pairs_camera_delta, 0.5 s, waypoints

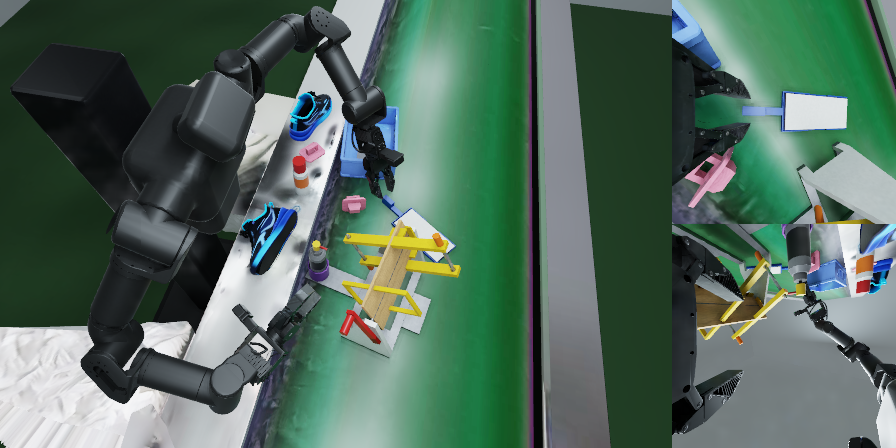R -43 152 1016, 65 -74 17, -10 -31 -95, 108. L 174 -112 1440, 29 74 61, -75 57 -33, 45. Camera 1197, -1 -52 -86

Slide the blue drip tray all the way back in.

R: position x=+0 y=+0 z=+0 rotation rx=+0.0 ry=+0.0 rz=+0.0 | L: position x=+10 y=+24 z=+19 rotation rx=+0.0 ry=-0.2 rz=+0.0 grip=-1
